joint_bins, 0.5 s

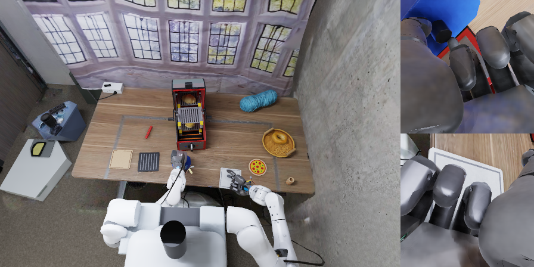R joints -96 -34 23 -127 92 -55 -29, 344 -220 57, 51 85 -15, 7 13 99, 55, tips -50 -133 238, -48 -199 239, -15 -137 142, 7 -135 145, 23 -142 130. L joints 67 19 47 -125 115 38 -53, 413 59 66, 19 16 -97, 95 20 22, 27, tips -37 145 230, -36 181 231, -12 139 145, 10 140 147, 28 145 133. Camera -161 -49 1350, 52 0 -86, 4 -100 2

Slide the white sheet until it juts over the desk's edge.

114 132 135 120 122 130 136 155 128 128 128 128 128 128 128 128 128 128 128 128 128 128 128 128 128 128 128 128 128 128 81 128 128 128 128 128 128 128 128 128 128 128 128 128 128 128
